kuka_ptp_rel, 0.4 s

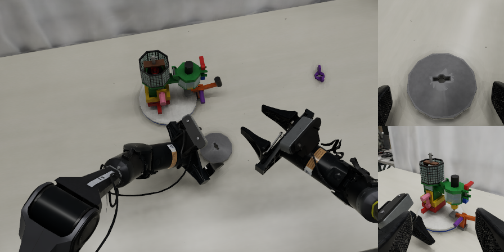R joints -9 84 -25 -56 -57 30, 338 -176 214, 76 63 -17, 64 -77 0, 60. L joints -36 128 -71 73 -25 -49, 363 -83 37, 29 -71 -64, -93 -37 -1, 98. Camera -6 9 986, 42 -5 -91, -13 -99 0

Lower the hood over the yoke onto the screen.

R: GRIP(60.6)
L: PTP_REL {A1 -1.34, A2 4.24, A3 -4.56, A4 -0.93, A5 0.88, A6 -0.10}
L: GRIP(98.3)
